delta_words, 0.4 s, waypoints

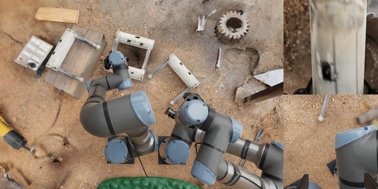R 153 923 82, 0 100 0, 86 0 -50, 88. L -129 1223 427, 4 99 13, 29 -14 95, 71. Camera 1257, -2 98 22, 100 2 0

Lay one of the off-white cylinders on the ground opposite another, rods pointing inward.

R right 0 L down 7 near 1 tipaway 0 open 16
